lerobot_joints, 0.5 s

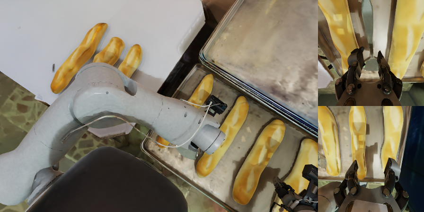R joints -73 47 63 -127 41 10 23, 369 -412 151, 50 0 -86, 0 -100 0, 82. L joints 141 104 -140 -85 -100 45 -9, 402 -86 55, 29 -3 -96, -8 -100 1, 35. Camera 208 -10 890, 20 13 -97, 56 -83 0
{"right_j1.pos": -73.5, "right_j2.pos": 47.3, "right_j3.pos": 63.5, "right_j4.pos": -127.2, "right_j5.pos": 41.4, "right_j6.pos": 9.8, "right_j7.pos": 23.2, "right_grip.pos": 68, "left_j1.pos": 140.9, "left_j2.pos": 103.7, "left_j3.pos": -139.7, "left_j4.pos": -85.0, "left_j5.pos": -99.5, "left_j6.pos": 45.1, "left_j7.pos": -8.7, "left_grip.pos": 29}

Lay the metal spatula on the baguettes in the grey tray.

{"right_j1.pos": -73.5, "right_j2.pos": 47.3, "right_j3.pos": 63.5, "right_j4.pos": -127.2, "right_j5.pos": 41.4, "right_j6.pos": 9.8, "right_j7.pos": 23.2, "right_grip.pos": 68, "left_j1.pos": 124.4, "left_j2.pos": 91.0, "left_j3.pos": -136.9, "left_j4.pos": -105.7, "left_j5.pos": -101.0, "left_j6.pos": 39.7, "left_j7.pos": -6.7, "left_grip.pos": 29}
